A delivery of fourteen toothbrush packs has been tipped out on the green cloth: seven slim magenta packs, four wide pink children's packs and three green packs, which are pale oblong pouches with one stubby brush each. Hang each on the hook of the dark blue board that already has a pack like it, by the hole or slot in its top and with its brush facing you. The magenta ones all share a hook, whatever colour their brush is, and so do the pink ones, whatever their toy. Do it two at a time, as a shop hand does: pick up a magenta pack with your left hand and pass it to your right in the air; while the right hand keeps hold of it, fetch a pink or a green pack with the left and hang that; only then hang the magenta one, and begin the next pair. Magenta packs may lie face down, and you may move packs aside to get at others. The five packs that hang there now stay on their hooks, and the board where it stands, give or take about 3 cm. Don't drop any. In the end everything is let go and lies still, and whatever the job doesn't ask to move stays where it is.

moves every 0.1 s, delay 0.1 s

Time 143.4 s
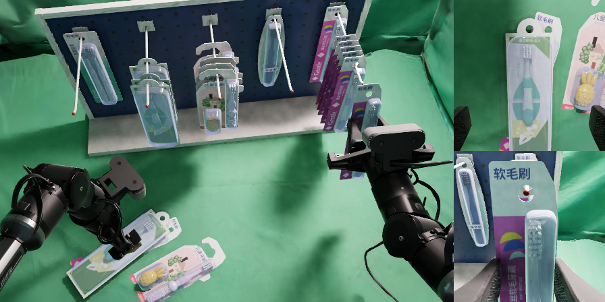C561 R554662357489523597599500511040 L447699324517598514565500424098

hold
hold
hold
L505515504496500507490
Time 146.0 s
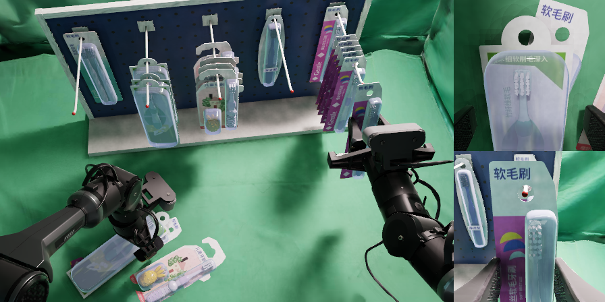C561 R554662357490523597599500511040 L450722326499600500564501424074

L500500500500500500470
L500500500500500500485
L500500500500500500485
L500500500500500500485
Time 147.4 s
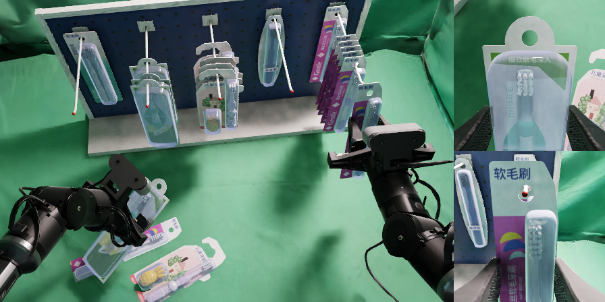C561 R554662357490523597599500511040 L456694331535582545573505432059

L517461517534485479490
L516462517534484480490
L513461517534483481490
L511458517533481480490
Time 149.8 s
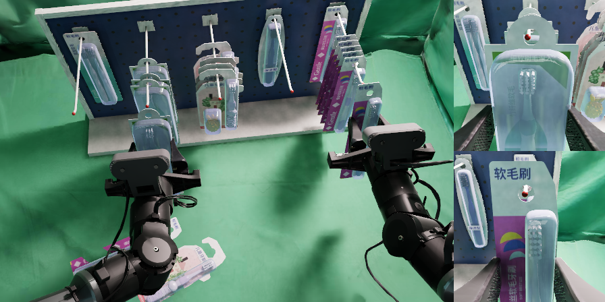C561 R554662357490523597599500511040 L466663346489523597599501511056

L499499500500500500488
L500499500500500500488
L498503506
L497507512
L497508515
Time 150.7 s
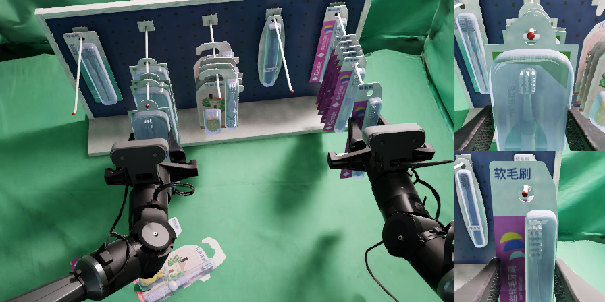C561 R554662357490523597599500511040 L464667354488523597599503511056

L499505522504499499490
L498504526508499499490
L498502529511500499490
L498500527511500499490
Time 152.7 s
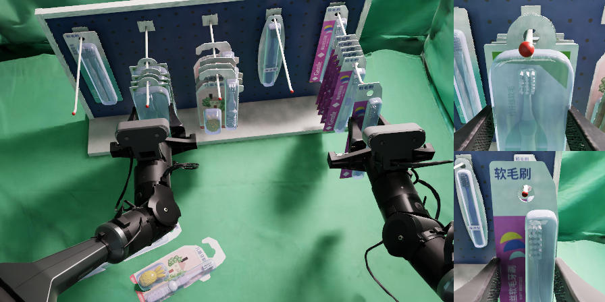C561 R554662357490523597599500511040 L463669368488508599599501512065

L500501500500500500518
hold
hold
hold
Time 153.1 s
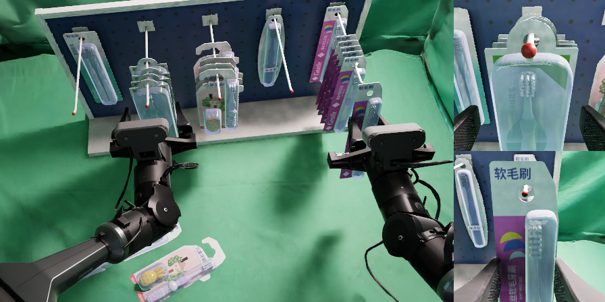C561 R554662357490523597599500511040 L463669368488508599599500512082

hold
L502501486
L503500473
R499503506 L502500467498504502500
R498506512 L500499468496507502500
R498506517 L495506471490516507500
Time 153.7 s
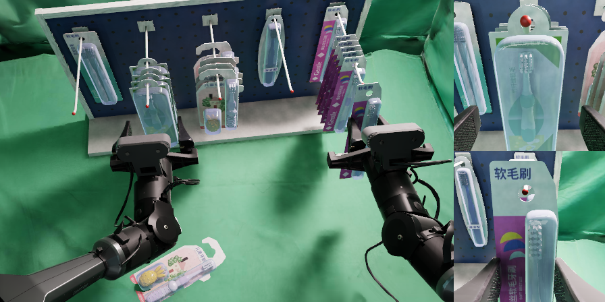C561 R554664358489524596599500511040 L463670359491510599600502509082

R498502518 L494515472484524511500
R499501518 L491525471479530514500
R499501518 L487529470477531515500
R499501521504500500490 L485532467476532516500
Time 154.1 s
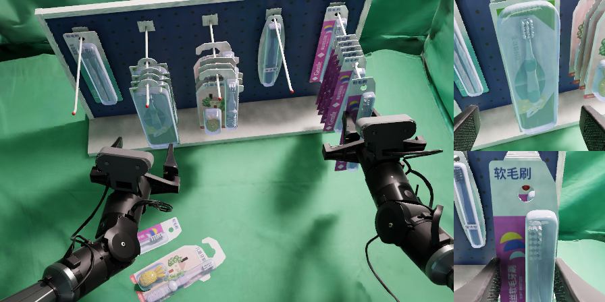C561 R553666364490524597599500511040 L459676350514531594597513481082

R498503523505500500490 L485533463476532516500
R498501527509500501490 L482535460476532516500
R497499530512500501490 L480536458476533515500
R497499528512500501490 L478534456476534513500
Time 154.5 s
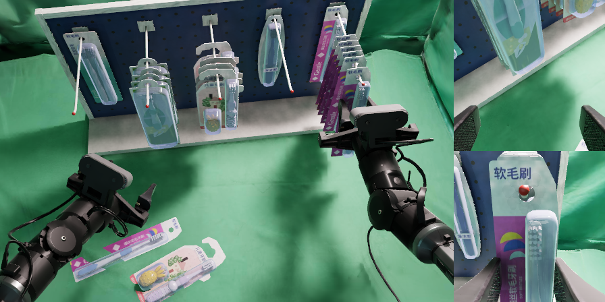C561 R552668373490517598599500510040 L451689339534560572582518446082

R497499523510500501490 L477528457477533511500
R499499514506500501490 L477523460479532511500
R500499507 L478522463480530511500
R500499502 L481518469483525509500
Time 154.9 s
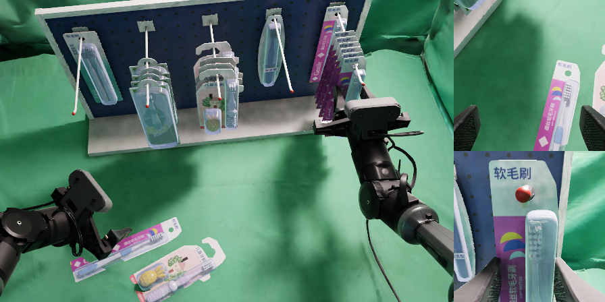C561 R552668378489509599599500511040 L442698326544579542559509420082

L484514473485520507500
L489508481489514504500
L492504487493511502500
L496500493496507500500
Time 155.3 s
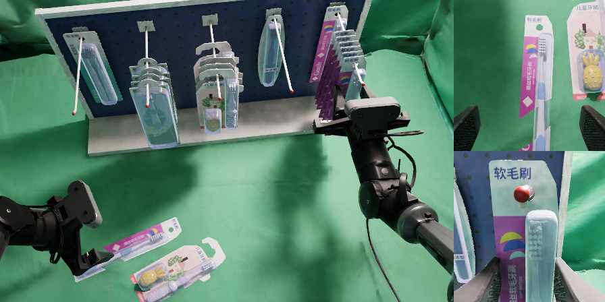C561 R552668378489508599599500511040 L437702319544587523545501411082

L499498496498505500500
L501497498499503499500
L502497498
L502497498
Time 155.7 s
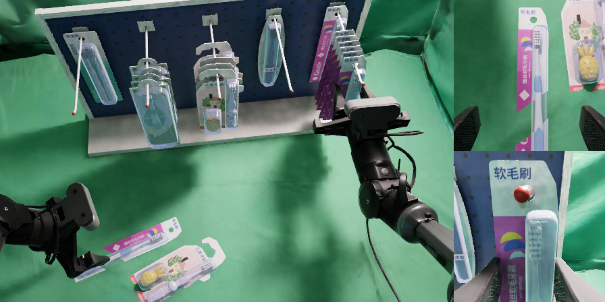C561 R552668379489508599599500511040 L436702319544587521543501410082

L502497498
L502498499
L502499500
L501499500
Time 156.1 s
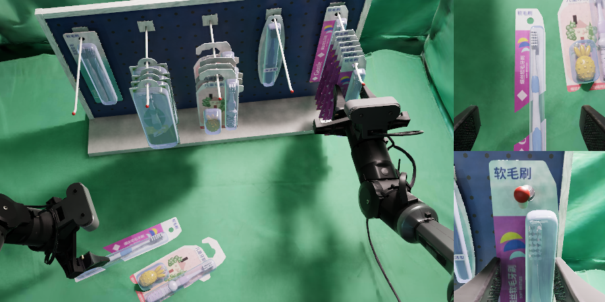C561 R552668379489508599599500511040 L437702318545587520541499409082

hold
hold
R500499500500500500530 L490513496499500503482
R500499500500500500530 L478526492499500507482
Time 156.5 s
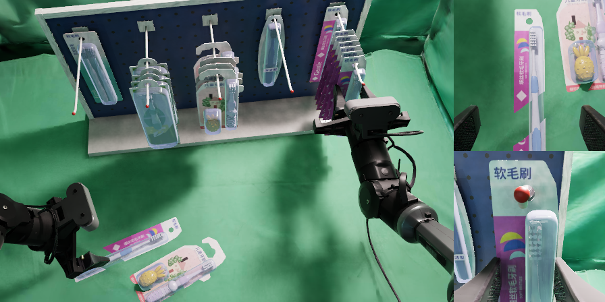C561 R552668379489508599599500511048 L437702318545587519541499409074

R501500487500500500520 L476542491498500508491
R502501474 L478553493497500509500
R501503467497499502500 L485549496498500507500
R500502466494498505500 L491542497499500505500
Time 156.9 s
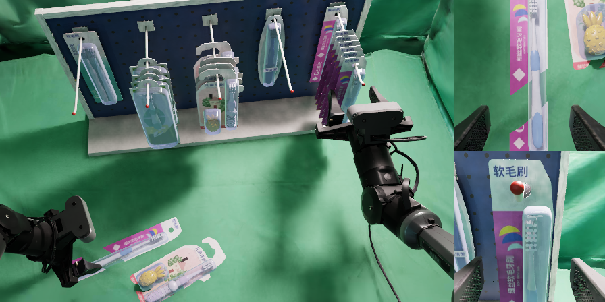C561 R553668374490509599599501510068 L430716316539591516541498409065

R491507470486494511500 L495531498500500503500
R484514473478491517500 L497525498
R476521474471491520500 L498516498
R471524473468492520500 L498509498
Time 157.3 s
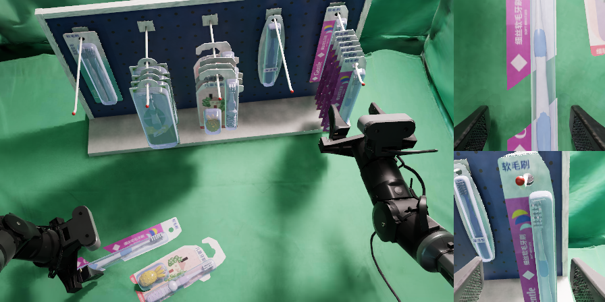C561 R549670365481524595597520515068 L429724316538591516540499408065

R469521473467496520505 L499505498
R467519471466499519505 L499504497
R467517471468501516500 L499504497
R468516471469503515500 L499504497
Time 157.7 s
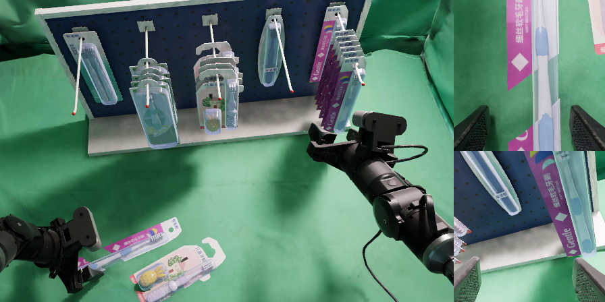C561 R540676358471551581590543505072 L429725316538591516540499408065

R473514474474505512500 L499503497
R477513476478504509500 L499502498
R484512482483503505500
R488511486487502502500
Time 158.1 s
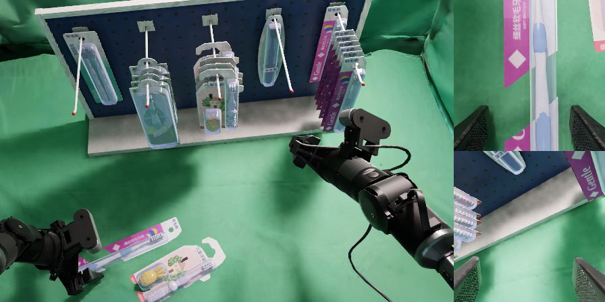C561 R532678351468565569584554488072 L429725315537591516541499409065

R493509490491501501500
R496507493494500500500
R498506495497499499500
R498506495497499499500
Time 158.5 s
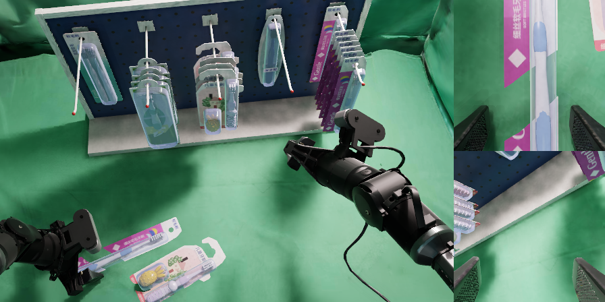C561 R531679350468568565582554484072 L429725315537591516541499409065

R498505495497499498500
R498505495497499499500
R499504496
R500503498
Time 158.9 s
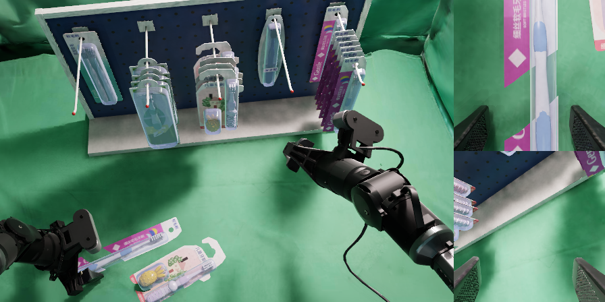C561 R531680349468570564583554483072 L429725315537591516541499409065

R500502498
hold
hold
hold
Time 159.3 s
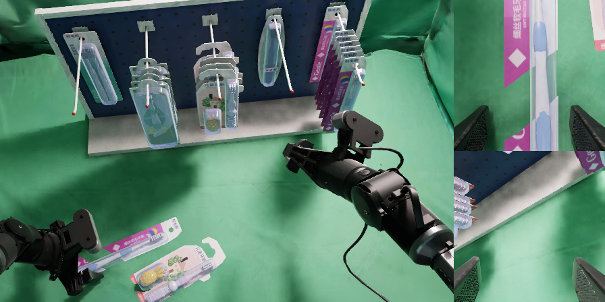C561 R531680349468570564583553483072 L429725315537591516541499409065

L501500500500500500463
L501500500500500500463
L500500500500500500478
L500500500500500500490
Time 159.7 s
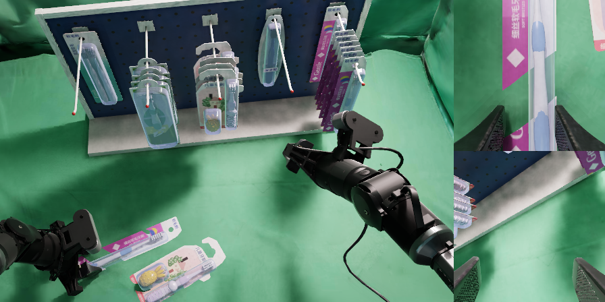C561 R531680349468570564583553483072 L429725315537591516541499409039

L500500500500500500490
L500500501500500500490
R492499497497501501500 L500488500
R483496494495502503500 L501477500
R472493489491505504500 L510468502503496505490
R465490488490506505500 L519463506506493510490
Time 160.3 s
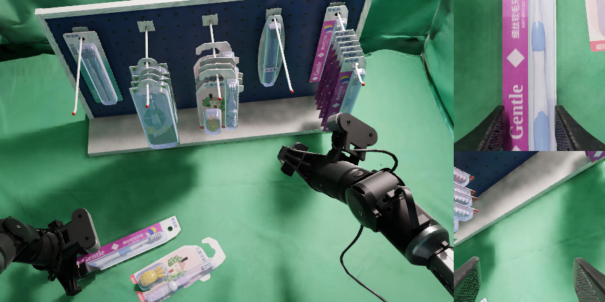C561 R526680346467573559582554479072 L430721315536592517542500409039

R460489485489509505500 L531462507509490512490
R457489483488510505500 L536463510512488512490
R456490482488511505500 L539463512515488509490
R457490482488512504500 L540463513517488507490
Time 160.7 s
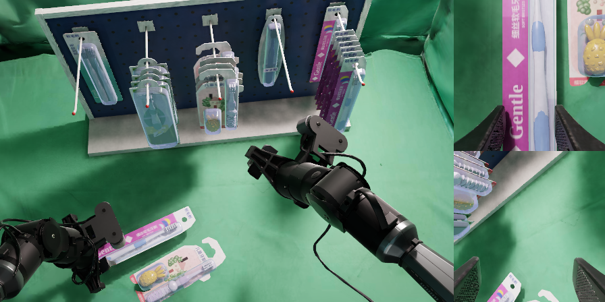C561 R511677339468579552576554464072 L442711315520594526549513414039

R460492483490513503500 L542463513519489505490
R463493484491513503500 L543462513521489503490
R469497488492513502500 L542463512523490501490
R473499492493513502500 L541464511523490500490
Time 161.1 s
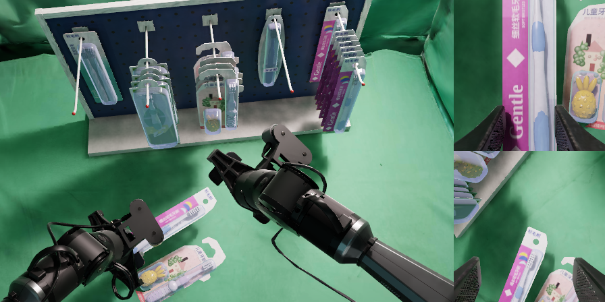C561 R497676332471584546569551449072 L456703317510589545555533423039

R481503498495511501500 L535468509521491499490
R487506503497508501500 L531471508519491499490
R494506506499505500500 L523478506515493499490
R497505507500503500500 L517481506512495499490
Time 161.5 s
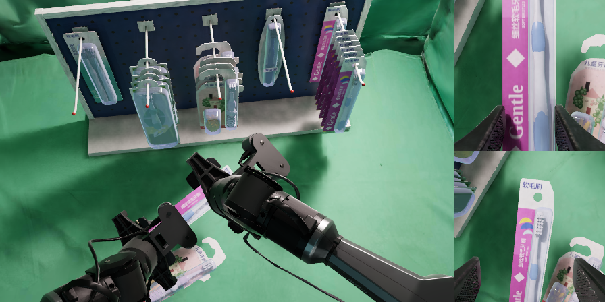C561 R491679331475587543564548440072 L467695319506578562559547435039

R499501506 L509486505508496499490
R500498505 L505489505505498499490
R500496505 L503491505503499499490
R500496505 L502491505503499499490
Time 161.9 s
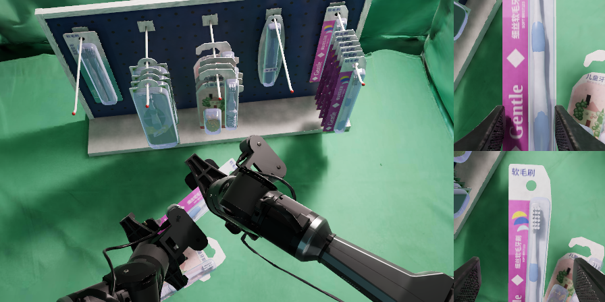C561 R491680331476587542564547440072 L468694319504576565561550438039

R500496505 L502491505503499499490
R500496505 L502491505503499499490
R500496504 L502493503
R501498503 L501496502
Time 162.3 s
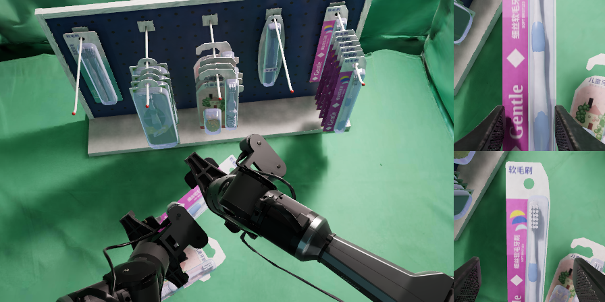C561 R490679332475587543563548440072 L469692320504574567561551440039

R501499502 L501498501
hold
hold
hold
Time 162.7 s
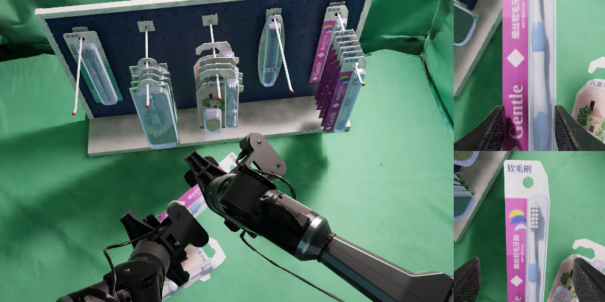C561 R491679332476586544563549440072 L469692320504574567562551440039

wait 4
R497511506499500501500
R494522513497499501500
R492526515497499502500
R491525512498499502500
R490519509
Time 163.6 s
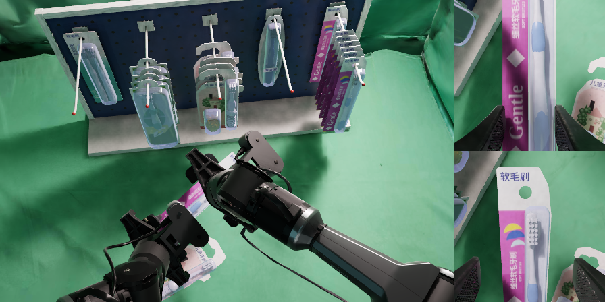C561 R489686337476587542563547438072 L469692320504574567562551440039

R491517507
R495512503499499501460
R497507501499499501460
R498503499499499501470
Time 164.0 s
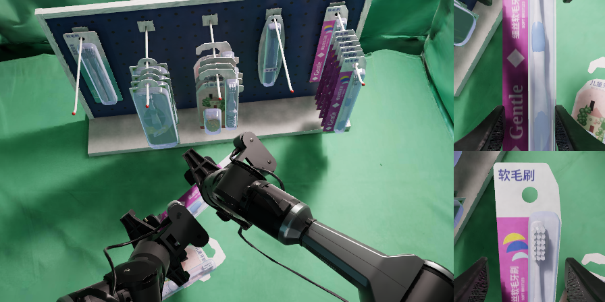C561 R488690339475587542563547438040 L469692320504574568562551441039

R498502499500499501489
R498502499500499500490
R498502498500499501490
R498502499
R499502499
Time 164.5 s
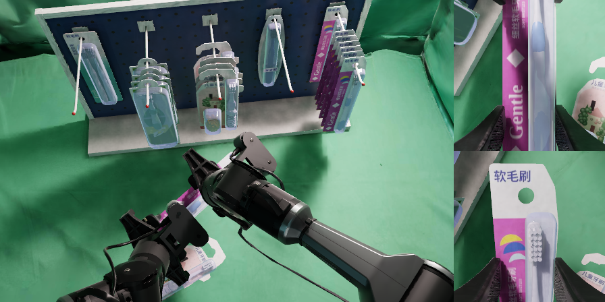C561 R487690339474587542562548438040 L469692320503574567562552441039

hold
hold
hold
hold
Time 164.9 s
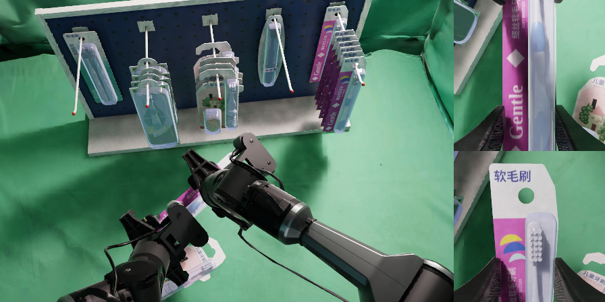C561 R487691339474587541562548438040 L468692320503574567561552441039

L501499499500500499528
L501499499500500499528
L501499500500500499518
R499497500
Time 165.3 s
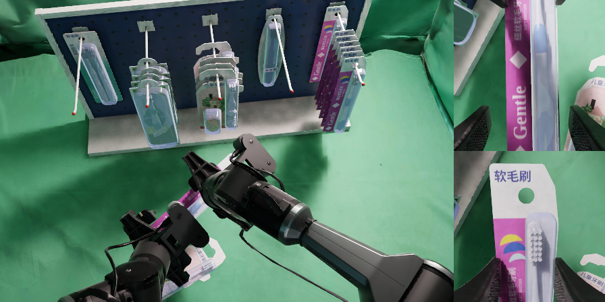C561 R488691339474587541563547439040 L469692320503574567561552440066

R499497500
R499497500
R499497500
R499497500 L497490491
R499497500 L496480481500499501500
R511500512505496499490 L498490480489502501521
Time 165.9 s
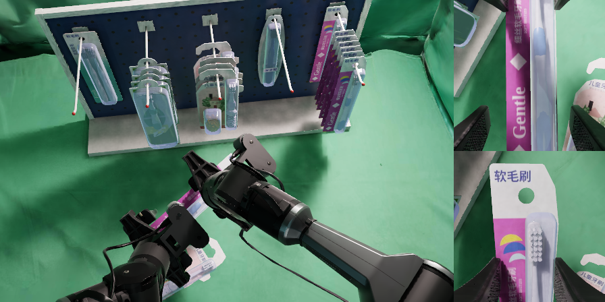C561 R487691339474587541563548439040 L470689318506573568562551440066

R524504524510491498490 L498505483477505502521
R544498530517482497490 L502524486467509501522
R560491532522475496490 L505536487462512499513
R566479523525473495490 L507538488465512497507
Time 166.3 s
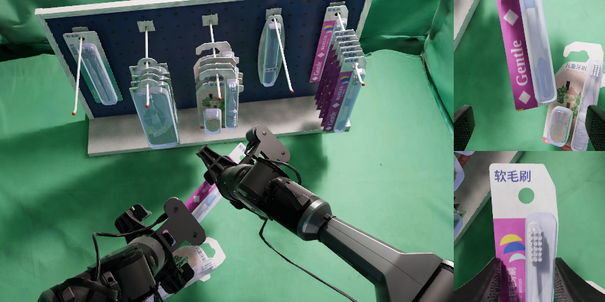C561 R499691346469582548573553456040 L469692314509590543559530425098

R564471514526475496490 L509534490470512496500
R563467506530480492490 L508525492478509496500
R563466504534484489490 L505519494483507497500
R561467502536491484490 L501513494489504499500
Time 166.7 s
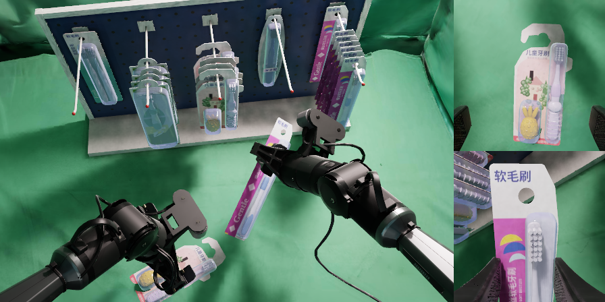C561 R521681350459568561582556493040 L472701312518597517553505415099

R560467501538496481490 L499508495494503501500
R557468501537501478490 L498505495496502501500
R556468502537504476490 L498505496497501502500
R552470505533506474490 L498505496497501502500
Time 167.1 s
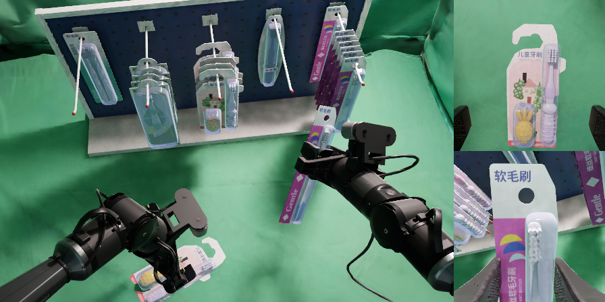C561 R539671350468545583592537516040 L472702312520597514552502414099

R549470508530509473490 L498505496497501502500
R541476510522510475490 L498504496497501501500
R534480511516510477490 L499502497
R521490513509507485490
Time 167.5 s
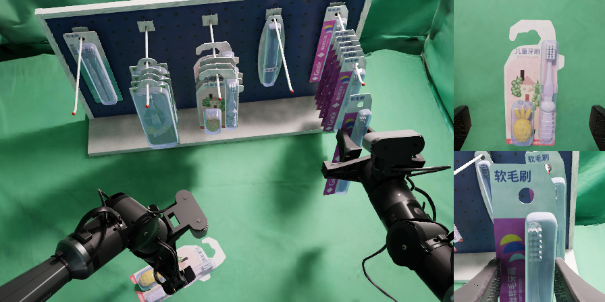C561 R551663353483526595599507515040 L472702311519598511551500414099

R513497515504505492490
R506501512502503497490
R504501508
R504500505
